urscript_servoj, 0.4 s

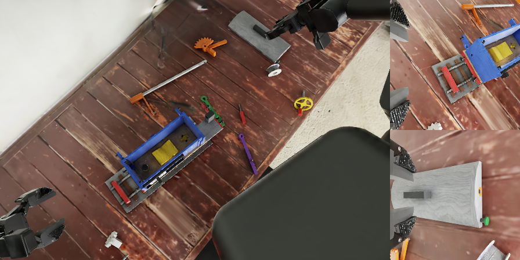R joints -35 -75 77 -59 94 -11 -16, 380 -647 86, 50 -2 -87, 3 100 0, 40. L joints -65 58 -84 -57 6 -48 -57, 456 311 207, 2 -53 -85, -79 51 -34, 69. Camera 180 48 953, 18 -20 -96, -75 -66 0
servoj([-0.6078, -1.3162, 1.3523, -1.0314, 1.6393, -0.1837, -0.2743]) # right
rq_move(130) # right
servoj([-1.1290, 1.0093, -1.4722, -0.9920, 0.1094, -0.8312, -0.9989]) # left
rq_move(40) # left

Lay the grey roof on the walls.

servoj([-0.6247, -1.1995, 1.3573, -0.8677, 1.6685, -0.1778, -0.3255]) # right
rq_move(132) # right
rq_move(39) # left
